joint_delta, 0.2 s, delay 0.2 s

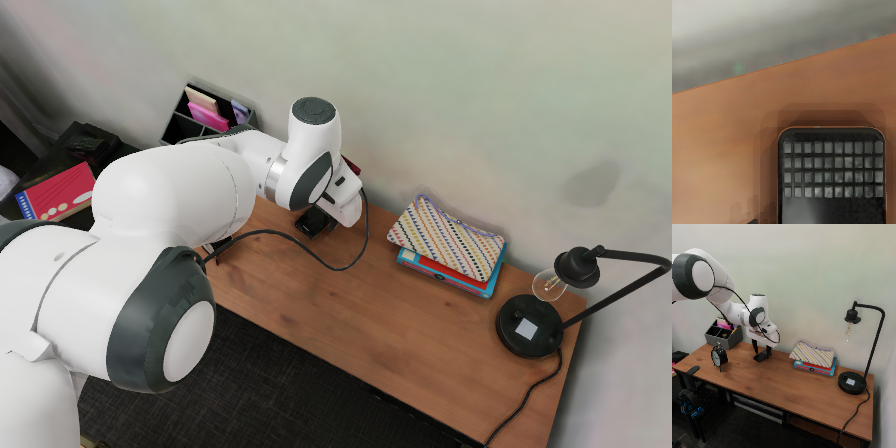R joints 10 46 -10 -92 9 138 60, 676 23 27, -3 0 -100, -28 -96 1, 78. Camera 267 -212 929, 41 19 -89, 43 -90 0

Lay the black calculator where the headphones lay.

R497526504516504525499445
